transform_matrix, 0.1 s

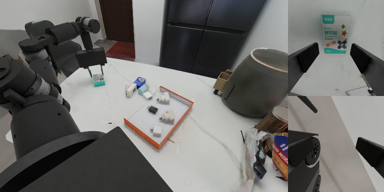R 259 -404 -429, 23 3 -97, 6 -100 -2, 86. L 355 800 78, 0 0 -100, 93 -36 0, 63. Base. Head 50 46. Camera 123 60 607, 45 53 -72, 76 -65 0
right matrix: 0.971 0.060 0.231 0.259 0.054 -0.998 0.031 -0.404 0.232 -0.017 -0.973 -0.429; gripper: 0.086
left matrix: 0.363 0.932 -0.001 0.355 0.932 -0.363 -0.002 0.800 -0.002 0.000 -1.000 0.078; gripper: 0.063
base: 0.000 0.000 0.000
head: 0.872 0.802

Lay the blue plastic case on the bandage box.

right matrix: 0.971 0.061 0.231 0.259 0.056 -0.998 0.030 -0.404 0.233 -0.016 -0.972 -0.429
left matrix: 0.375 0.927 -0.003 0.358 0.927 -0.375 0.000 0.799 -0.001 -0.003 -1.000 0.078; gripper: 0.062
